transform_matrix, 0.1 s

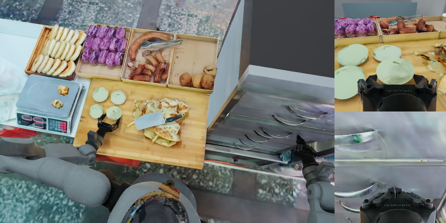R 548 -448 295, 84 20 -50, 23 -97 0, 3. L 331 481 38, 90 9 -43, 9 -100 0, 86. Camera 95 13 1254, 31 14 -94, 42 -91 0
right matrix: 0.486 0.235 0.842 0.548 0.121 -0.972 0.201 -0.448 0.865 0.004 -0.501 0.295; gripper: 0.003
left matrix: 0.428 0.094 0.899 0.331 0.040 -0.996 0.085 0.481 0.903 0.000 -0.430 0.038; gripper: 0.086

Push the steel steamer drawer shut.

right matrix: 0.483 0.235 0.843 0.553 0.122 -0.972 0.201 -0.446 0.867 0.006 -0.498 0.296; gripper: 0.002
left matrix: 0.426 0.102 0.899 0.330 0.045 -0.995 0.092 0.484 0.904 0.001 -0.429 0.033; gripper: 0.084
